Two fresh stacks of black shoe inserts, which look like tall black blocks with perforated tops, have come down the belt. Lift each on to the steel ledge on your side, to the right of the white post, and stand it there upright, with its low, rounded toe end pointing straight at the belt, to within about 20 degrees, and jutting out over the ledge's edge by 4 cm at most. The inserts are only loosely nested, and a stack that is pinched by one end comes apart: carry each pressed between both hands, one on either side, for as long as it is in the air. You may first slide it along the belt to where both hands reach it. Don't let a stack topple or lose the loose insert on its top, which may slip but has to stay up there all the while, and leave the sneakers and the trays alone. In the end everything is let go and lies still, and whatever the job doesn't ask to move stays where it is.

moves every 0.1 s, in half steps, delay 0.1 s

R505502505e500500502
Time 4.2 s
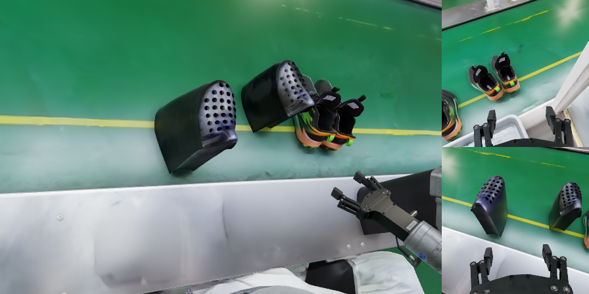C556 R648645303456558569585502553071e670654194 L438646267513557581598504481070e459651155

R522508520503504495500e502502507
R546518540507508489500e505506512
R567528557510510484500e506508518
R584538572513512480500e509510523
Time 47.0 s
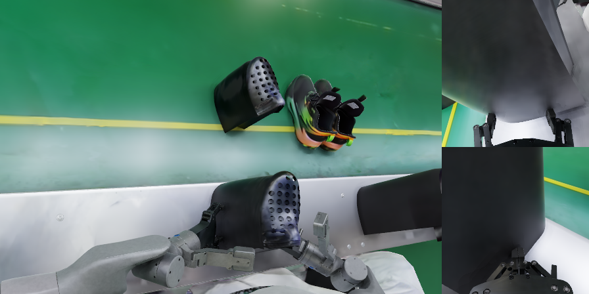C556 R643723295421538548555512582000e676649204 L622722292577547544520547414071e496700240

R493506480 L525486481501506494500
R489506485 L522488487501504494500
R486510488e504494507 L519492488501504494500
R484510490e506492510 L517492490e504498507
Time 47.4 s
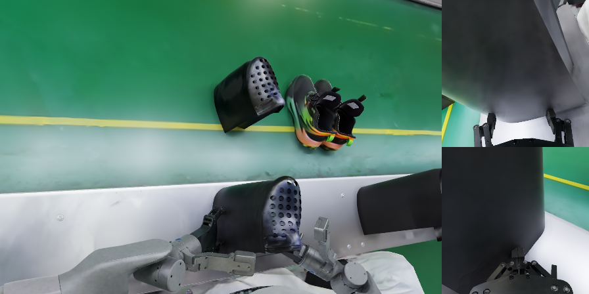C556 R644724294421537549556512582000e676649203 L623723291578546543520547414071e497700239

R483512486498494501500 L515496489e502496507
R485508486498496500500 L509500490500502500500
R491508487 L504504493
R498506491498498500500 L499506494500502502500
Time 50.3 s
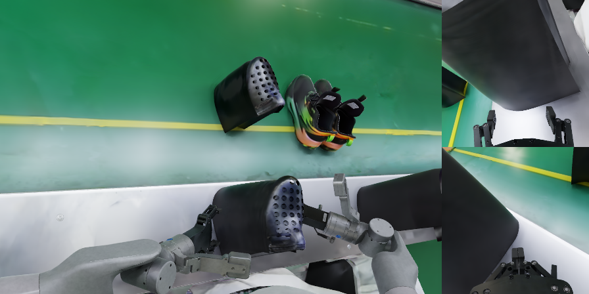C556 R654716310421549537556533576000e682642222 L615714289578546543519547414071e489699241

R502492593504530507500e499520520
R505492600502534509500e498520524
R512492606500538508500e498520526
R514494606496538509500e497520528
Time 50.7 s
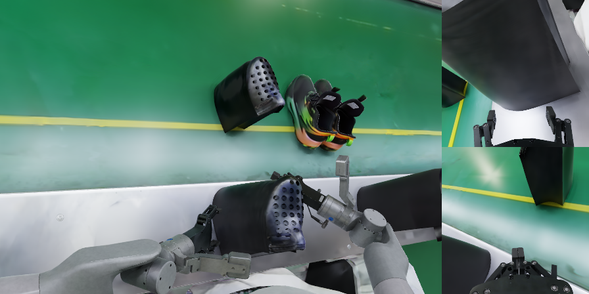C556 R656715329430545556571535561000e681646226 L615714289578546543519547414071e489699241

R518494605494540509500e496520532
R521494602492540508500e496516534
R521498593488538507500e495514536
R520500587483536504500e495510540
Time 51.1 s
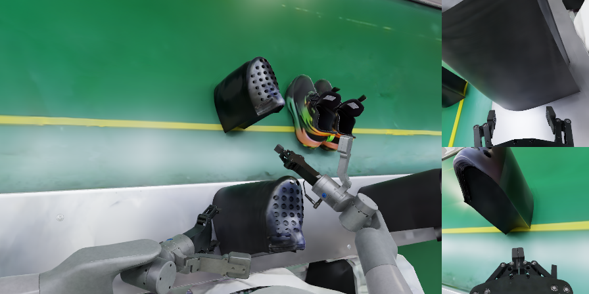C556 R661716352449546573584544531000e681650233 L615714289578546543519547414071e489699241

R519500576481534504500e495506540
R517500566479532503500e495502540
R518504552475530502500e495498540
R515500541473526500500e495494540
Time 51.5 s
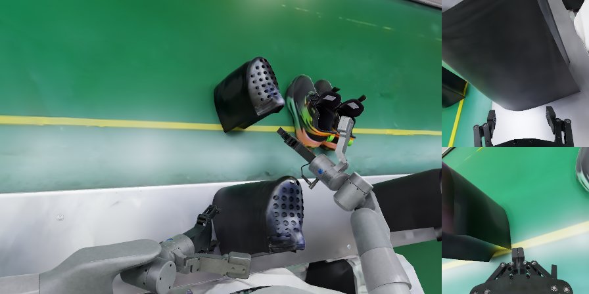C556 R666719363464557574587549505000e680651239 L615714289578546543519547414071e489699241

R513496530472524497500e495490538
R512494517472520495500e496486534
R513488505473516493500e496482532
R514484495471512491500e497480528
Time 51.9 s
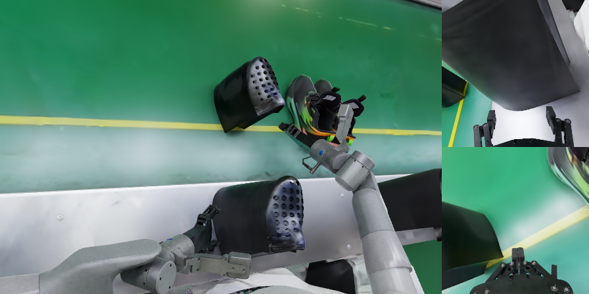C556 R669721366479575563587544477000e679648247 L615714289578546543519547414071e489699241

R515478487471510491500e498478526
R517472481473506492500e497478522
R520468476474504488500e498476518
R523464473476502488500e498476516
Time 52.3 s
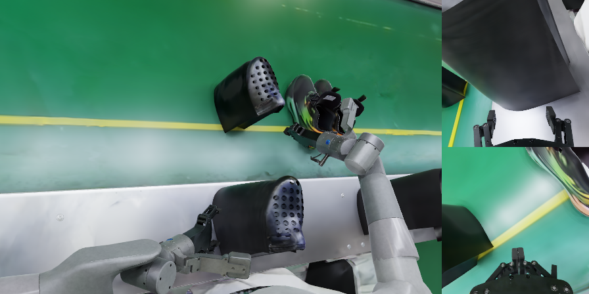C556 R672718362487587548588533465000e678645251 L615714289578546543519547414071e489699241

R523462473478500489500e499478512
R525462471480500487500e500478508
R525460471484498488500e501480504
R527460474486498488500e501482502
